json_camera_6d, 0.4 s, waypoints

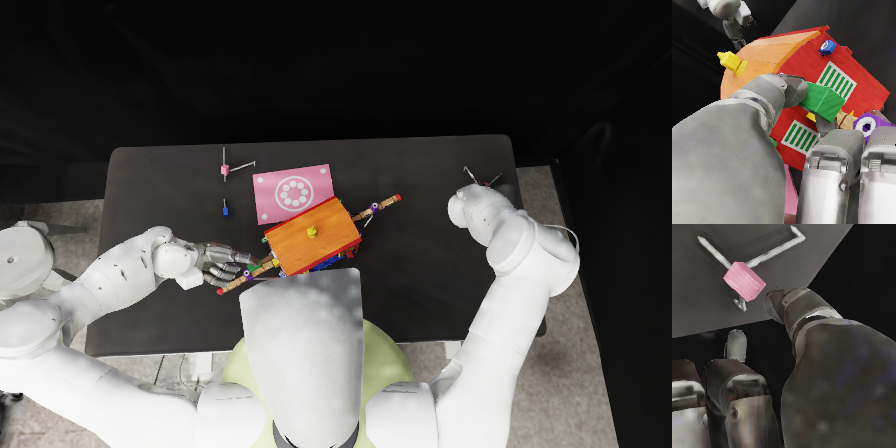R 417 -98 1240, -2 -21 98, -98 -19 -6, 28, tips -41 -74 199, -38 -108 198, -20 -74 103, 1 -77 96, 20 -84 87. L -189 96 1099, 96 27 1, -8 26 96, 14, tips -42 82 195, -40 104 196, -20 74 102, 0 76 96, 18 82 86. Camera 1217, 1 -33 -94
{"right": {"position": [0.417, -0.098, 1.240], "rotation": [-0.201, 0.959, 0.200, -0.979, -0.193, -0.057], "gripper": 0.028, "thumb": [-0.041, -0.074, 0.199], "index": [-0.038, -0.108, 0.198], "middle": [-0.020, -0.074, 0.103], "ring": [0.001, -0.077, 0.096], "little": [0.020, -0.084, 0.087]}, "left": {"position": [-0.189, 0.096, 1.099], "rotation": [-0.258, 0.927, -0.271, -0.079, 0.260, 0.962], "gripper": 0.014, "thumb": [-0.042, 0.082, 0.195], "index": [-0.040, 0.104, 0.196], "middle": [-0.020, 0.074, 0.102], "ring": [0.000, 0.076, 0.096], "little": [0.018, 0.082, 0.086]}}

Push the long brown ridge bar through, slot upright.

{"right": {"position": [0.417, -0.097, 1.240], "rotation": [-0.200, 0.959, 0.200, -0.980, -0.193, -0.057], "gripper": 0.029, "thumb": [-0.041, -0.075, 0.199], "index": [-0.038, -0.108, 0.198], "middle": [-0.020, -0.074, 0.103], "ring": [0.001, -0.077, 0.096], "little": [0.020, -0.084, 0.087]}, "left": {"position": [-0.184, 0.093, 1.100], "rotation": [-0.254, 0.928, -0.271, -0.083, 0.258, 0.963], "gripper": 0.000, "thumb": [-0.042, 0.081, 0.195], "index": [-0.040, 0.103, 0.196], "middle": [-0.020, 0.074, 0.102], "ring": [0.000, 0.076, 0.096], "little": [0.018, 0.082, 0.086]}}
